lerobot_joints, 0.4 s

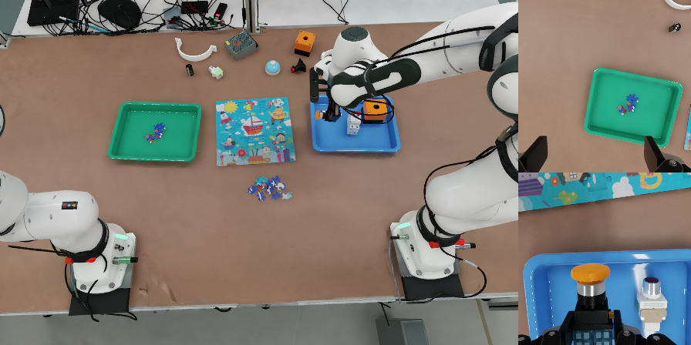R joints -4 9 36 -137 -7 142 -48, 418 -265 121, -2 -1 -100, 100 -9 -2, 39. L joints 3 -3 -9 -91 2 87 -12, 530 491 506, 0 4 -100, 10 -99 -4, 90. Camera -233 9 1076, 41 0 -91, -4 -100 -1
{"right_j1.pos": -4.3, "right_j2.pos": 8.7, "right_j3.pos": 35.6, "right_j4.pos": -136.6, "right_j5.pos": -6.5, "right_j6.pos": 142.2, "right_j7.pos": -48.1, "right_grip.pos": 43, "left_j1.pos": 2.7, "left_j2.pos": -3.4, "left_j3.pos": -8.5, "left_j4.pos": -90.5, "left_j5.pos": 2.5, "left_j6.pos": 87.2, "left_j7.pos": -11.5, "left_grip.pos": 100}

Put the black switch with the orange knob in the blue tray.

{"right_j1.pos": -6.0, "right_j2.pos": 8.0, "right_j3.pos": 34.4, "right_j4.pos": -143.4, "right_j5.pos": -7.1, "right_j6.pos": 149.6, "right_j7.pos": -50.9, "right_grip.pos": 30, "left_j1.pos": 2.7, "left_j2.pos": -3.4, "left_j3.pos": -8.5, "left_j4.pos": -90.5, "left_j5.pos": 2.5, "left_j6.pos": 87.2, "left_j7.pos": -11.5, "left_grip.pos": 100}
